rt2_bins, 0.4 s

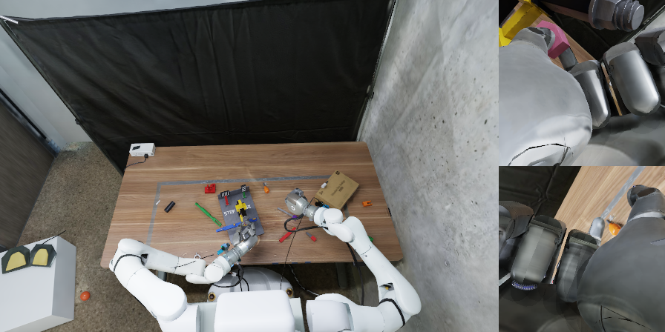R 537 -233 211, 85 -29 -44, -31 -95 3, 36, tips -44 -142 232, -41 -187 234, -13 -144 130, 6 -146 130, 25 -150 123. L 438 16 156, 100 5 0, 5 -100 1, 9, tips -31 153 231, -33 169 231, -12 143 138, 9 144 134, 28 149 125. Camera -86 2 1391, 56 -1 -83, -4 -100 -2

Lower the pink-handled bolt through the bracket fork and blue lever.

0 128 128 128 128 128 128 150 128 128 128 128 128 128 128 128 128 128 128 128 128 128 128 128 128 127 128 130 130 255 128 128 128 128 128 128 128 128 128 128 128 128 128 128 128
